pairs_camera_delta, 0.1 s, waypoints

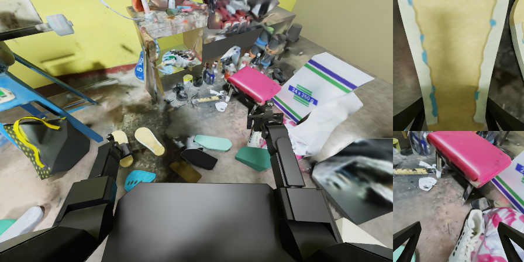R 307 -70 638, 11 -46 88, 99 -6 -16, 99. L -406 136 740, -14 33 93, 84 -46 29, 69. Base. Camera 777, 0 -51 -86

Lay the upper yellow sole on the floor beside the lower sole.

R: position x=+1 y=+0 z=+0 rotation rx=+0.1 ry=+0.0 rz=-0.1 | L: position x=-22 y=+13 z=+1 rotation rx=-1.0 ry=-0.1 rz=+0.4 grip=-19 | base forward=+0 left=+0 turn_left=+0.0
